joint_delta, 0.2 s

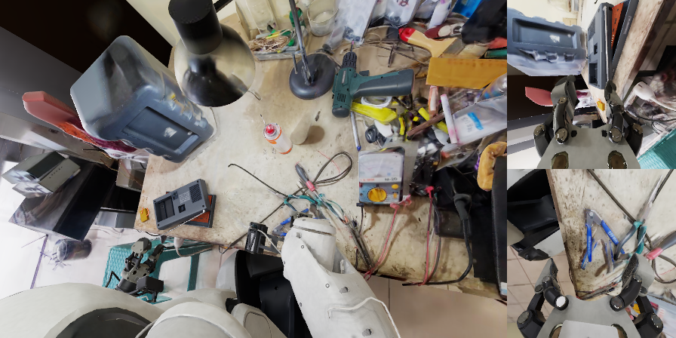R joints -146 -55 107 -134 -79 -43 45, 121 -274 60, 17 30 -94, 88 -47 1, 120. L joints 76 -25 1 -111 146 41 -34, 220 166 104, 78 -54 -30, -36 -1 -93, 49. Camera 92 -425 723, 34 29 -90, -26 -89 -38

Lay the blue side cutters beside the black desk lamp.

R498503497499503498501500 L500500500500500500500501
